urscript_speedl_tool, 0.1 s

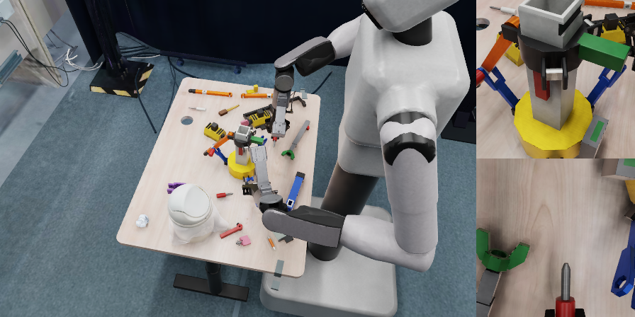R 139 1062 896, -4 99 -9, -99 -2 15, 14. L 49 1018 658, -17 65 74, 98 0 22, 30. Camera 1121, 0 80 60, 100 0 0

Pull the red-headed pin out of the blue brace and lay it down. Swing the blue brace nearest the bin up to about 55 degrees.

speedl(in_tool([-0.015, 0.000, 0.046, 0.04, -0.01, 0.06]), a=5) # right
rq_move(255) # right
speedl(in_tool([0.000, 0.000, 0.000, 0.00, 0.00, 0.00]), a=5) # left
rq_move(148) # left
